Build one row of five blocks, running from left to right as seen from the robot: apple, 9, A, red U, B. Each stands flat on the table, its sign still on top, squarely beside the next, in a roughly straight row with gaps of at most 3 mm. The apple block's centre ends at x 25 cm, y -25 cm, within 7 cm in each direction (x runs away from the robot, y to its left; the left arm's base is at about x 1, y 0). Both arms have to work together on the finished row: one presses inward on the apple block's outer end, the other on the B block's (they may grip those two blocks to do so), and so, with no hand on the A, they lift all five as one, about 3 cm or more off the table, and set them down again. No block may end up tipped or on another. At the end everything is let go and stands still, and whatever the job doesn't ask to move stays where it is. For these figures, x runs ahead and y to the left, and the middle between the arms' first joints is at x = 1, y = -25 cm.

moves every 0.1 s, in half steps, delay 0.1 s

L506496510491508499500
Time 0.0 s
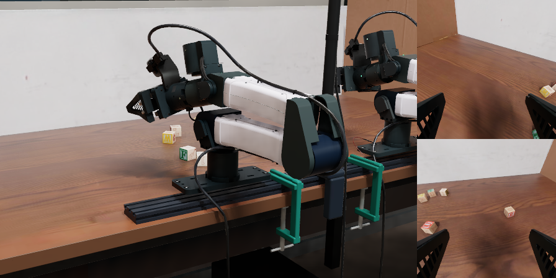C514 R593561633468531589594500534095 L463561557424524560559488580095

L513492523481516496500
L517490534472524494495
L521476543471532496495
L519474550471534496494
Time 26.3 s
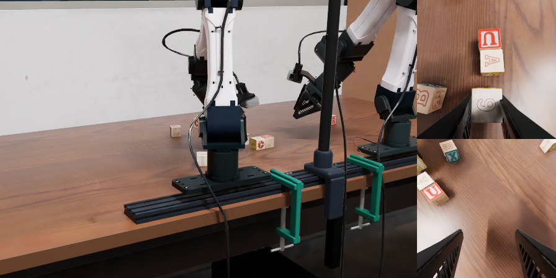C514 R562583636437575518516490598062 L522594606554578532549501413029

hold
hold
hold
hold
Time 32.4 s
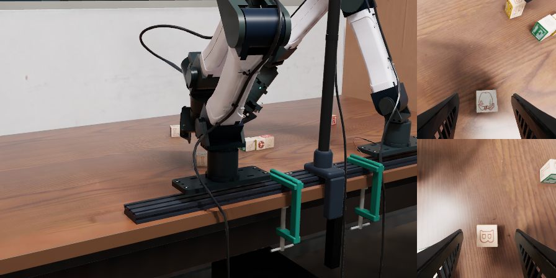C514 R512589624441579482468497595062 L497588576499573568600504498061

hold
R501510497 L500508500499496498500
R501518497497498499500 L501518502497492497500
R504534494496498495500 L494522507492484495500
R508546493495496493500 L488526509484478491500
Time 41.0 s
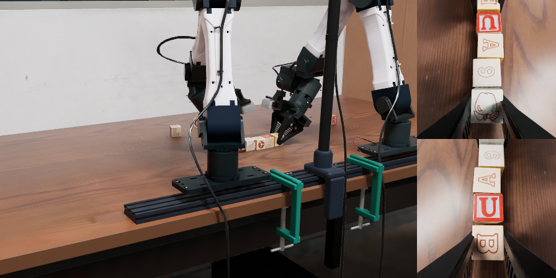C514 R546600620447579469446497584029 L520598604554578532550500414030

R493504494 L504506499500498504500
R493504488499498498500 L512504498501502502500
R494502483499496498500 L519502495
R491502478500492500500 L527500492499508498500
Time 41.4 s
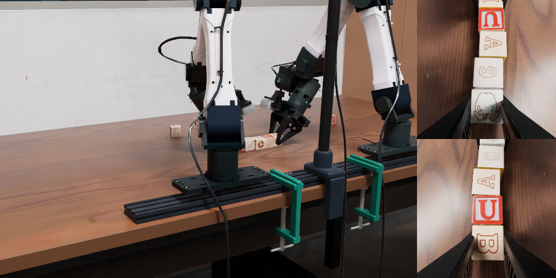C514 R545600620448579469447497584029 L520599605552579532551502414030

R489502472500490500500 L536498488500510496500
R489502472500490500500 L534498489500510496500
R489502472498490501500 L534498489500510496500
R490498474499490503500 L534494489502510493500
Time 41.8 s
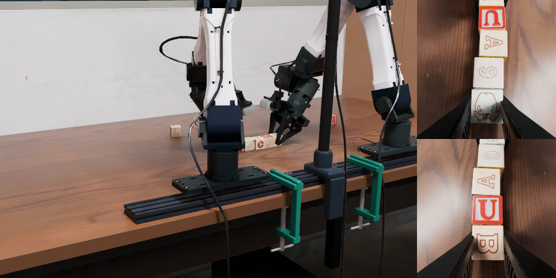C514 R545600620448580470447497584029 L520599605550580532552502414030

R490494474499490503500 L534490489502510493500
R490482474500490504500 L534478489504512494500
R488472475500490506500 L535466491506512493500
R488460475501490508500 L533454491508510493500
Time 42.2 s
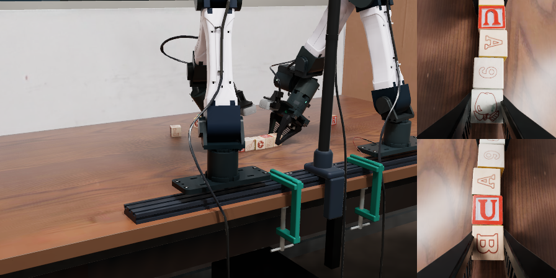C514 R545600619450581471446497584029 L520599604549581531551502414030

R487448477502492512500 L531442497513510491500
R484438480504492516500 L528432500517510489500
R484436480505492518500 L528428500517510489500
R485442478502492516500 L529432497517510489500
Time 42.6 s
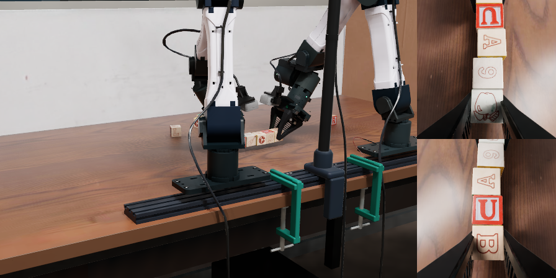C514 R545595619450582473446494584029 L520594603548581533551504414030

R485444478502492516500 L530434499517510489500
R486450475499492515500 L529442497515510488500
R486454475499492515500 L529446497515510488500
R486464475497492514500 L529456497513510489500
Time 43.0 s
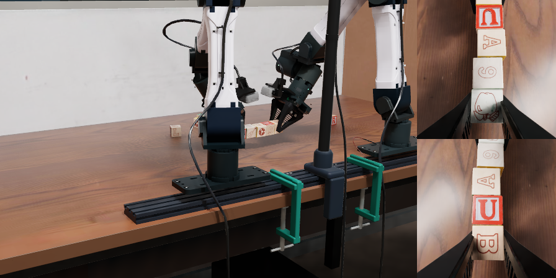C514 R545589619447582476446489583029 L520589604548580536551508414030

R486470475496492512500 L529462497510510487500
R486476475494492513500 L530466495508510488500
R486476475494492513500 L531468497508510488500
R486476475494492513500 L531468497510510487500
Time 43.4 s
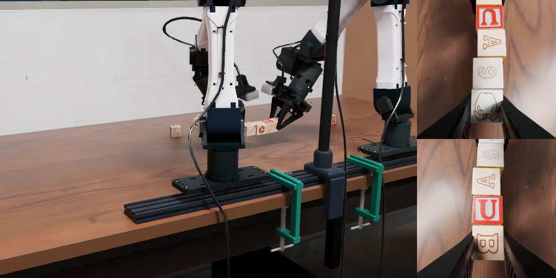C514 R545589619447582477446488583029 L520589604548580536551509414030

R486476475494492513500 L531468497510510487500
R488478475494492511500 L531472497508510486500
R488482475494492511500 L531474497508510486500
R488482475494492511500 L531474497508510486500
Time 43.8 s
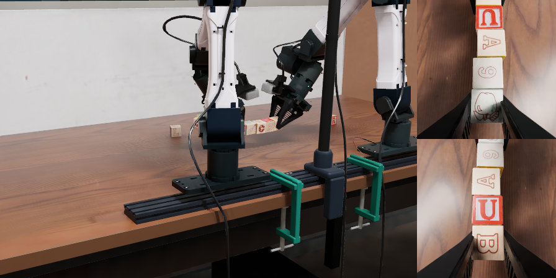C514 R545588619447581477446488583029 L520588604547580537551510414030

R487494477493492509500 L530486499506510487500
R487506477490492506500 L529496502503510486500
R487512477490492506500 L530502501503510486500
R487518477487492505500 L530508501501510487500
R488524475486492503500 L530516499499510485500
R488528475486492503500 L532522499496510484500
R488532475486492503500 L532526499496510484500
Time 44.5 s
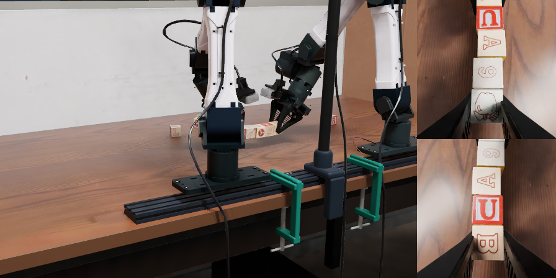C514 R545594619449582475445492583029 L520593604547581535551507414030

R488534475486492503500 L532528499496510484500
R490532474486492503500 L532526499496510484500
R490530474486492503500 L532522499498510484500
R491524476487494505500 L532516500501510485500
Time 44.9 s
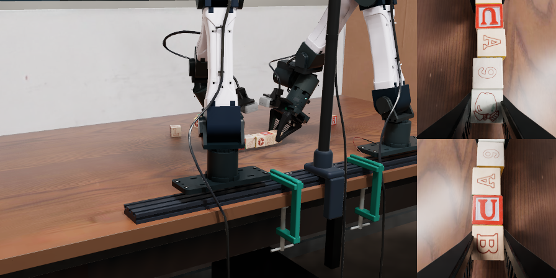C514 R545599619451583472445495583029 L520599603547582532551504414030

R491520476490494506500 L532510500501510485500
R491512476490494506500 L532504499501510485500
R492512473490494506500 L532504499501510485500
R497512486494496502500 L515506501502504493500
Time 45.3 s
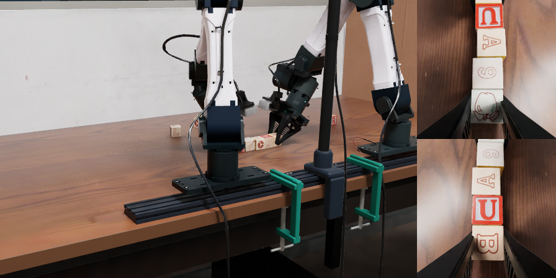C514 R545600619450582472445495584029 L520599604548582532551504414030

R504512499499500498500 L499508503500500500500
R502508499501500497533 L501502502500500500533
R501504497502500499533 L503498503502502499533
R504500499499500498518 L500494500502500499518
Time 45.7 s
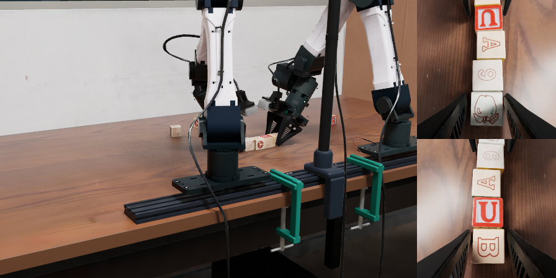C514 R544600619450582472444494583061 L520599604548582532550504414062

R507494502502502499500 L496490501
R510486503 L496478500
R510478503500502500500 L496468500504500499500
R513460506501504502500 L491450499510500498500
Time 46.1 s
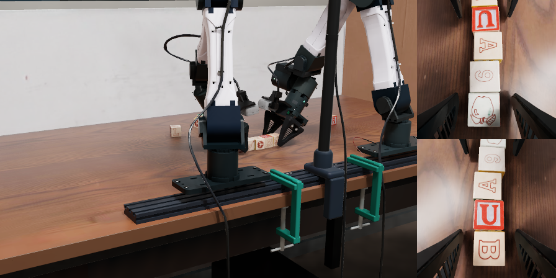C514 R544599619450582472444495583061 L521598603548582531550503414062

R513448510502506506500 L486436503514500497500
R512440519506506510500 L484436498514502497500
R516440526506508510500 L476442494513502495500
R521450526505508509500 L472450494514502497500
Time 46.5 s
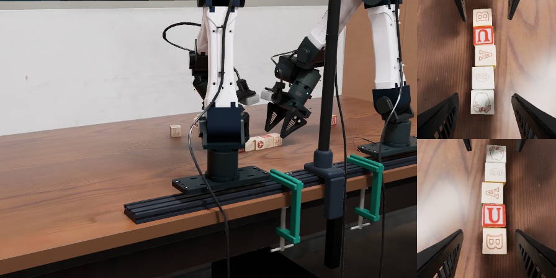C514 R546590618447580472446494584061 L520589602550579535550507413062

R521456526507506508500 L472456494514502497500
R519468523507504506500 L476466492510502498500
R518474523507502506500 L477476490508502499500
R514482518506502504500 L482484492
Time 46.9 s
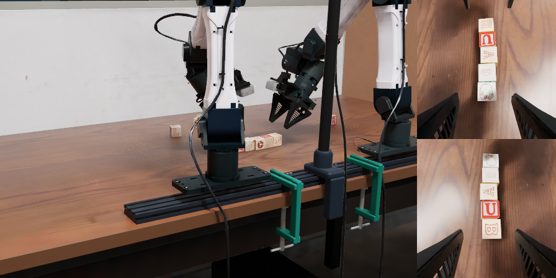C514 R548587620445579473448493585061 L517585601552577537549509413062

R510486515508502503500 L487488494
R508488514507502502500 L490492495
R509490512 L489494494
R509494512 L489496494
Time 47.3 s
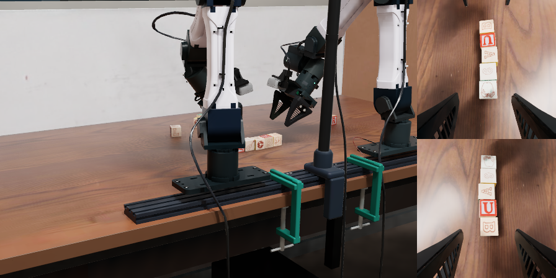C514 R549586620444579474448492585061 L517584601552576538548511413062

R509494512 L490496495
R506494510 L492496497
R505496507 L496500495
R504500505 L499502496
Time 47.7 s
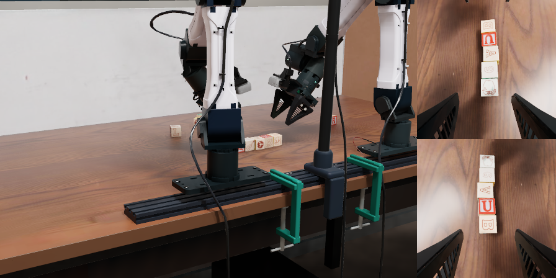C514 R549585621443578475449490585061 L516583601552576539549511413062

R504502505 L500502496
R501502504 L500504496
hold
hold
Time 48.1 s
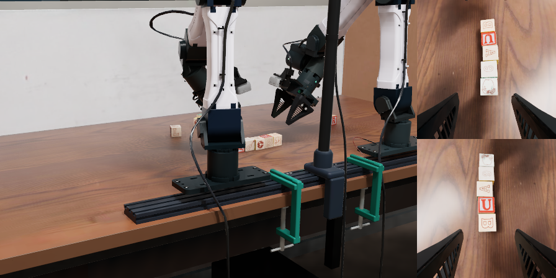C514 R550585622444579476449490585061 L516583601552576539549511413062

hold
hold
hold
hold
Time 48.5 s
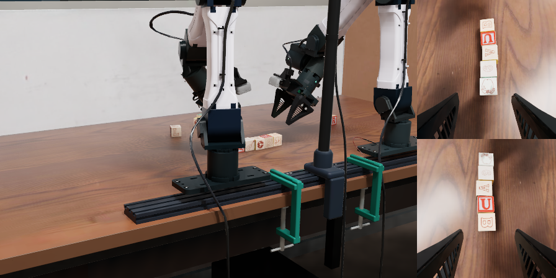C514 R550585622444579476449490585061 L516584601552576539549511413062

hold
hold
hold
hold
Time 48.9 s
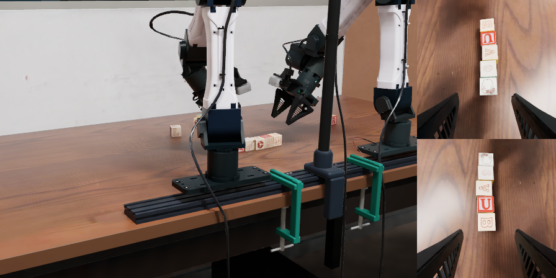C514 R550585622444579476449490585061 L516584601552576539549511413062

hold
hold
hold
hold
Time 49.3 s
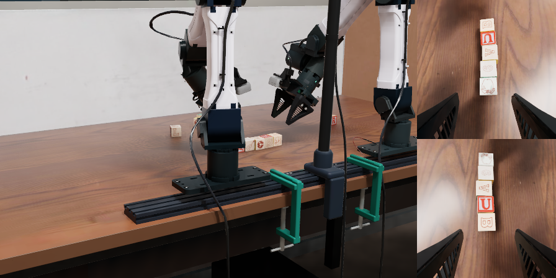C514 R550585622444579476449490585061 L516584601552576539549511413062

done
